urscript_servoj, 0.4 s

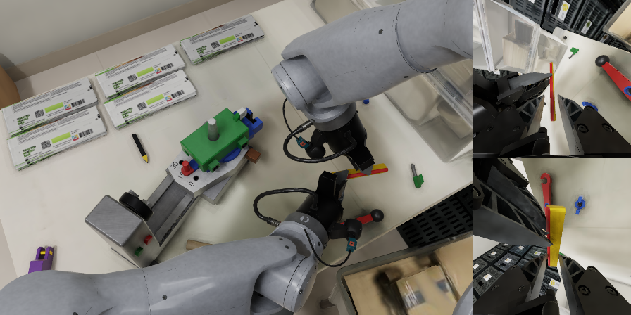R joints 30 -62 -75 -92 46 34 68, 295 -345 126, -46 -36 -81, 89 -22 -41, 18. L joints 29 -86 23 -96 -1 34 16, 301 -295 124, 43 -85 -32, -38 15 -91, 22. Camera 117 23 809, 41 -21 -89, -47 -89 0
servoj([0.5171, -1.0775, -1.3162, -1.6101, 0.8102, 0.5983, 1.1943]) # right
rq_move(198) # right
servoj([0.5073, -1.4985, 0.3974, -1.6763, -0.0147, 0.5997, 0.2805]) # left
rq_move(186) # left

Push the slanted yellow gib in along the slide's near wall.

rq_move(255) # right
servoj([0.5110, -1.5124, 0.3913, -1.6535, -0.0207, 0.5869, 0.2728]) # left
rq_move(255) # left
